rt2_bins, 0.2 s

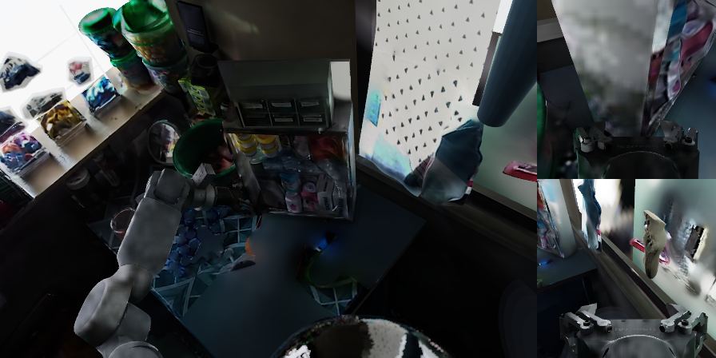R 301 -449 285, 73 34 -59, 42 -91 0, 102. L 651 295 27, 39 -62 -69, -85 -53 0, 82. Camera -5 -3 1038, 57 23 -79, 14 -97 -18

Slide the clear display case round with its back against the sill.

0 128 128 128 128 128 128 0 128 128 128 128 128 128 57
